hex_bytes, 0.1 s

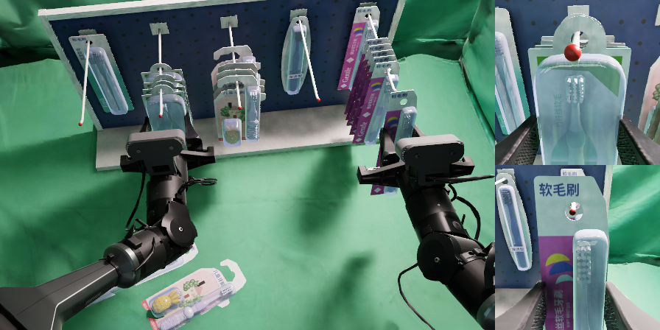R 217 648 412, -10 23 97, 99 0 10, 40. L -147 675 458, -11 9 99, 99 1 11, 56. Camera 908, -2 87 49, 100 2 0

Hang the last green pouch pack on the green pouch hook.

800800800800800800B6D800800800800800800870
